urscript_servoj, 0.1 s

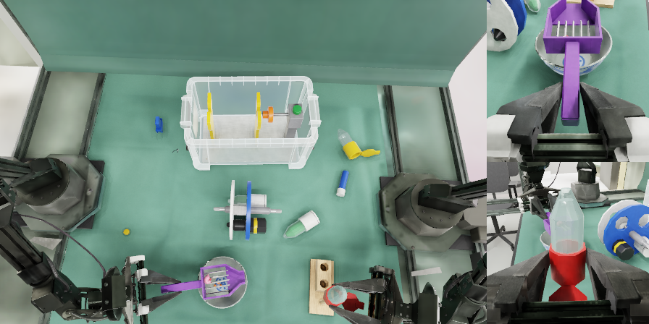R joints 79 12 48 -91 90 151, -227 -204 157, 17 98 0, 98 -17 0, 36. L joints -61 20 40 94 65 -147, -221 131 78, 22 -92 -32, -97 -22 -3, 16. Camera -281 -12 924, 40 1 -92, 5 -100 1
servoj([1.3795, 0.2151, 0.8328, -1.5954, 1.5662, 2.6301]) # right
rq_move(131) # right
servoj([-1.0715, 0.3536, 0.7052, 1.6437, 1.1389, -2.5570]) # left
rq_move(201) # left

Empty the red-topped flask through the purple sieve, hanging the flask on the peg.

servoj([1.3906, 0.3249, 0.8255, -1.5859, 1.5735, 2.7274]) # right
rq_move(253) # right
servoj([-1.0898, 0.2269, 0.7452, 1.6024, 1.1412, -2.4761]) # left
rq_move(255) # left
